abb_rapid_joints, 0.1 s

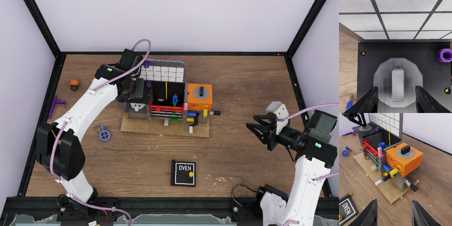R joints -29 47 50 -59 -63 -52, 214 -244 268, 65 66 -37, 71 -70 1, 33. L joints -25 98 90 -54 -10 -18, 389 158 198, 49 -4 -87, -7 -100 0, 38. Camera -178 25 979, 51 -1 -86, 0 -100 1
T_ROB_R: MoveAbsJ [-29.3,46.7,49.9,-58.7,-63.1,-52.4], vmax, fine, tool0;
T_ROB_R: g_MoveTo 32.7;
T_ROB_L: MoveAbsJ [-25.4,98.0,89.6,-54.0,-9.9,-18.2], vmax, fine, tool0;
T_ROB_L: g_MoveTo 37.8;

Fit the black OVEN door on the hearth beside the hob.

T_ROB_R: g_MoveTo 33.4;
T_ROB_L: MoveAbsJ [-25.1,98.6,88.7,-51.9,-9.7,-17.7], vmax, fine, tool0;
T_ROB_L: g_MoveTo 38.0;
